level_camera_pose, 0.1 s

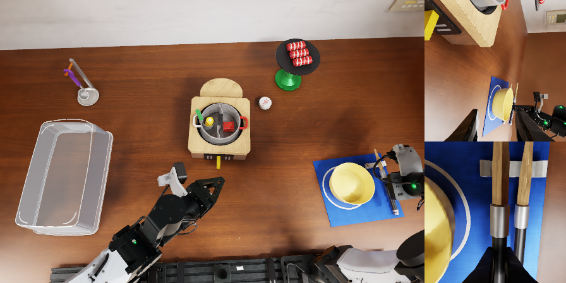R 488 736 160, -2 98 22, 99 -1 14, 10. L 12 648 142, 67 39 63, 33 -92 21, 28. Camera 796, 0 93 36, 100 0 0
R622684290498598522599499514010 L503662285567539563533408521028

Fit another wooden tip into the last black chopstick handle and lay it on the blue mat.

R623688288497598520599501513000
